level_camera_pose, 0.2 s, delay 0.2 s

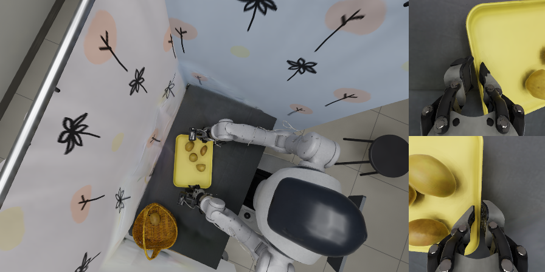R -28 1308 141, -58 82 -4, 2 6 100, 9. L -77 1305 -154, -55 76 34, 25 -24 94, 8. Camera 1371, 0 99 11, 100 0 0
R493827285442582496502506600009 L481826211445576534525476594008

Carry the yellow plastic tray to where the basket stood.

R505827302443582509524506597000 L476826234454576546545475586000
